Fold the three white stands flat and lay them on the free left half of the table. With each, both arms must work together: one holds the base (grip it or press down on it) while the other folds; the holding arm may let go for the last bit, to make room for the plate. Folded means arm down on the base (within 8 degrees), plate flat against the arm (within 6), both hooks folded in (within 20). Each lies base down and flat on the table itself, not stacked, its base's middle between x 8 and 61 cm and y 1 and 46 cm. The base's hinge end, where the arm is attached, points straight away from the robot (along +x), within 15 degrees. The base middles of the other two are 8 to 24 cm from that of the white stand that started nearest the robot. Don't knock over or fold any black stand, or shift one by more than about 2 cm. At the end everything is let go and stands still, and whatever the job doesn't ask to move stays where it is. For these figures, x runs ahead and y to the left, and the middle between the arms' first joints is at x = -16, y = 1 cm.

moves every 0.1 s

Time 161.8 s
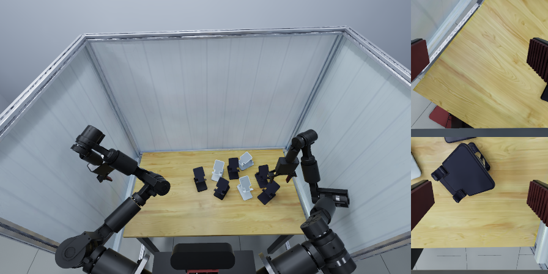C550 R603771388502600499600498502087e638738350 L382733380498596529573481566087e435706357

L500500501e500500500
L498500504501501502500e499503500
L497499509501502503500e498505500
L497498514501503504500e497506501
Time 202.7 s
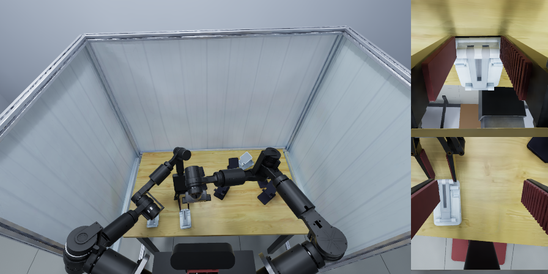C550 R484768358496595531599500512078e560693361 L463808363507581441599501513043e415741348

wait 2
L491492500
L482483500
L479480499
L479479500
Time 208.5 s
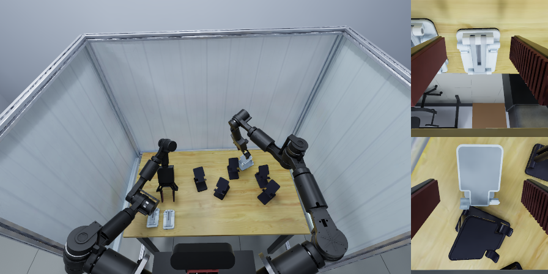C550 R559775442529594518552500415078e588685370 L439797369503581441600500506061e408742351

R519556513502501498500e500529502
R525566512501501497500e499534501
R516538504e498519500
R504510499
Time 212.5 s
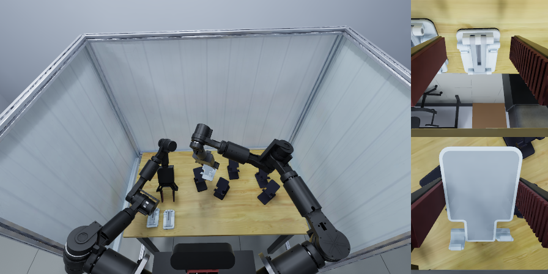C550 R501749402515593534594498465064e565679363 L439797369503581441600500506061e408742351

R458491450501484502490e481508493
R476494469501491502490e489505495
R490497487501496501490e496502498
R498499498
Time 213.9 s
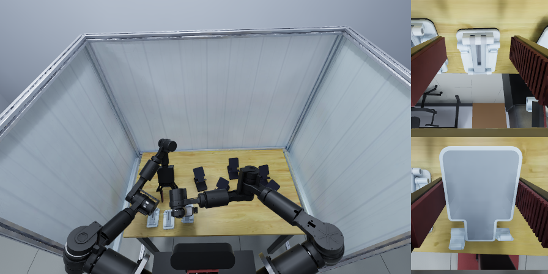C550 R469789353499593538600498507064e544711347 L439797369503581441600500506061e408742351

R488518470499495501490e493515488
R498504493
hold
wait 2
L515502498e505497501
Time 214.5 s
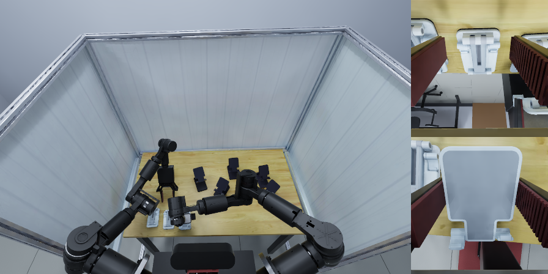C550 R465793345496593537599500512064e542715343 L439798369503581441600501507061e408741351

L548507494500497500500e515490502
L569509489500494500500e522486502
L558506488500496499500e520488500
L526502493e510494500
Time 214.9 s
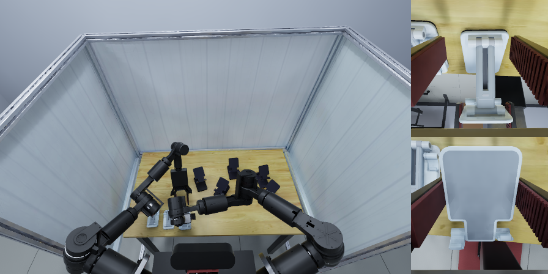C550 R465793345496593537599500512064e542715343 L461800365507581441599500512061e414738351

L506500497
hold
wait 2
L501509495e501505496
L503525485500501501500e500517488
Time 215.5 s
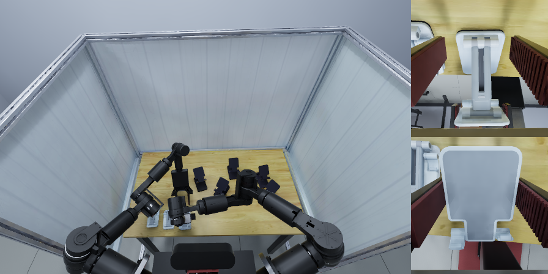C550 R465793345496593537599500512064e542715343 L462803364507581442599500513061e415739350

L504529480e500519486
L503516487e500511491
L501504496
hold
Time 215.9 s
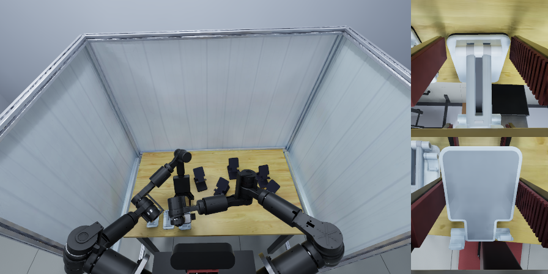C550 R465793345496593537599500512064e542715343 L463809359506580441599501511061e415743347

hold
hold
R500500500500500500515 L500500500500500499474
R499500500499500500515 L500500500500500499474
R500500500499500500513 L500500500500500500482
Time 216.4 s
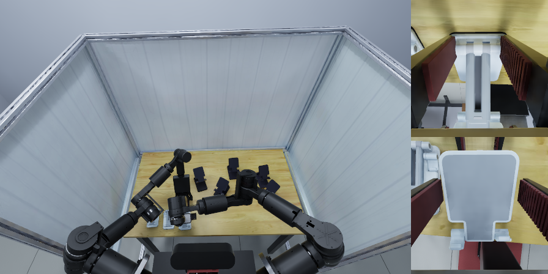C550 R465793345496593537599500511073e542715343 L463809360507581441599500511043e415743347

R500500500500500500505 L500500500500500500493
L500500500500500500493
L500500500500500500493
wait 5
R501493496
R501485493
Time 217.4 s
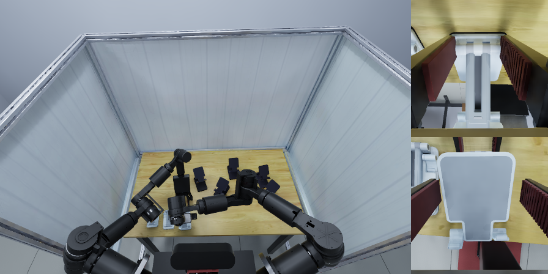C550 R466791345496593537599500511076e542714343 L463809360507581441599500511043e415743347

R500480490
R500478489
R500491489496500500460e499489503
R500504490492500500460e503494505
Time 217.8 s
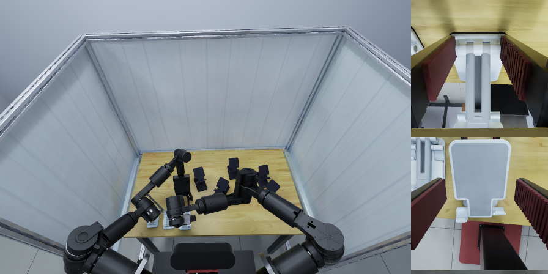C550 R466786339496594533599500512058e540711343 L463809360507581441599500511043e415743347

R501511494495500500460
R501513497500500500460
R501514497501500500472
R500514496501500500486
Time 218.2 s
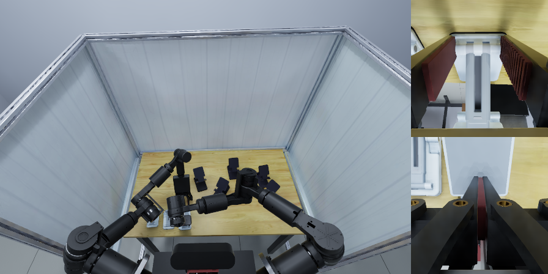C550 R466790338496595532599500511000e541712344 L463809360507581441599500511043e415743347

R501515496502500500500e498499498
R501515496e498498498
R501512503502500499500
R499510508503500500500
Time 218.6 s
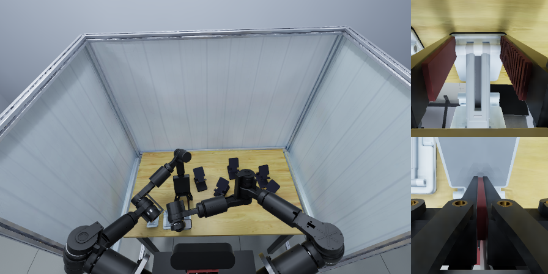C550 R466796338496594534599500511000e541713343 L463809360507581441599500511043e415743347

R499510510503500500500
R499510511503500500500
R500507508
R500504509502500500500
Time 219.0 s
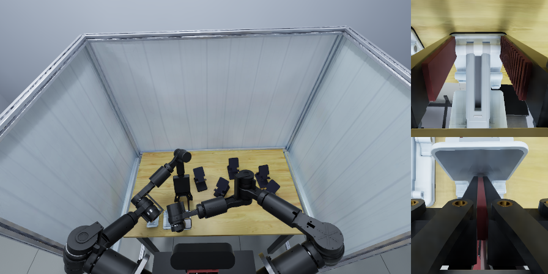C550 R465799342496593537599500511000e541713343 L463809360507581441599500511043e415743347

R499503512503500500500e500494502
R498503514503500500500e500493503
R499502516503500500500
R499502510
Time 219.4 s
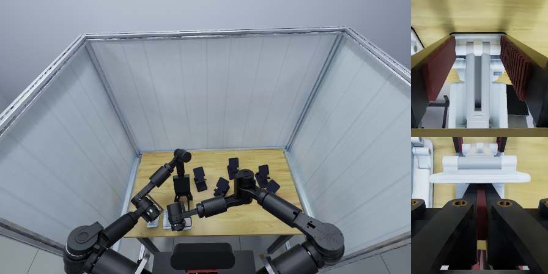C550 R465801346496591540599500511000e541712343 L463809360507581441599500511043e415743347

R501486496
R502470484
R500457484
R499450489
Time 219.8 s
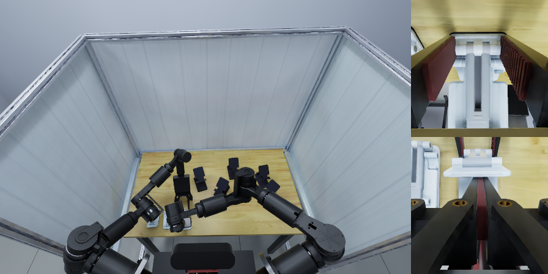C550 R466788342496591541599499511000e540707344 L463809360507581441599500511043e415743347

R498460509497500501500
R497473526494500500500
R498478536492501500500e512479515
R497478535492501500500e511478512
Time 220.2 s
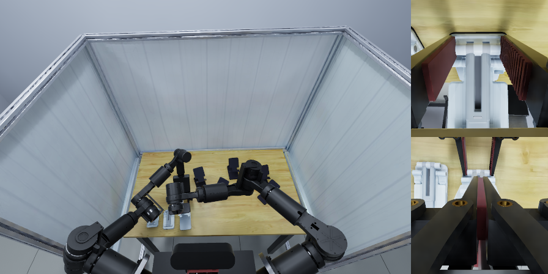C550 R465778350497594534599499513000e542700348 L463809360507581441599500511043e415743347

R498492522496501500500
R499507506
R500514499
R501515499
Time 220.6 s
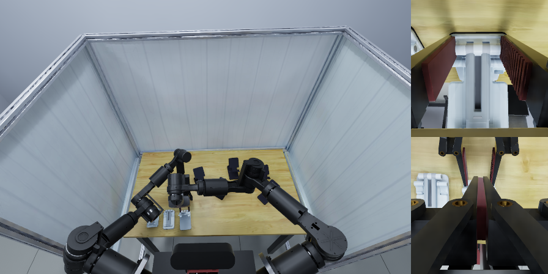C550 R464778356497595531599500511000e544698349 L463809360507581441599500511043e415743347

R500511499
R500511499
R500513500
R500515499
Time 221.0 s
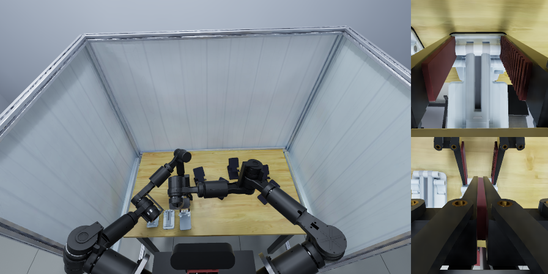C550 R464783355496595531599500511000e544701349 L463809360507581441599500511043e415743347

R500515499
R501511499e501499501
R501509496e500498500
R501509492
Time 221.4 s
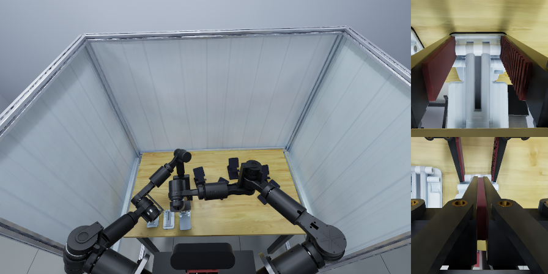C550 R465788354497595531599500511000e544702349 L463809360507581441599500511043e415743347

R501510490
R501511489
R501511489
R501511489
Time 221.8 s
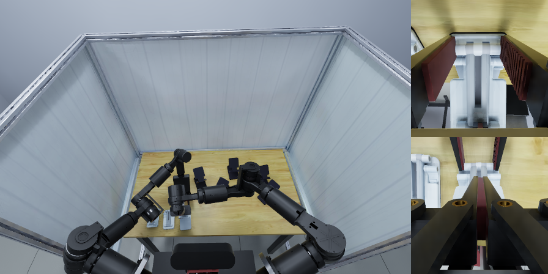C550 R465792350497595531599500511000e543704348 L463809360507581441599500511043e415743347

R501510490
R501510491
R501511493
R500513494
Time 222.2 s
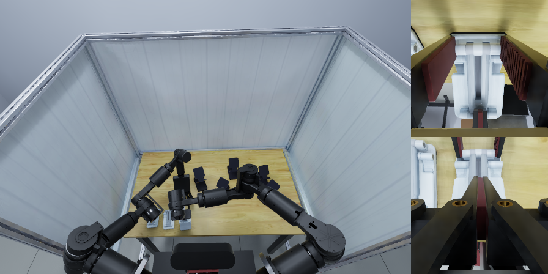C550 R465796347497595531599500511000e543707347 L463809360507581441599500511043e415743347

R500514494
R501515495
R501515495
R500511496e499500499
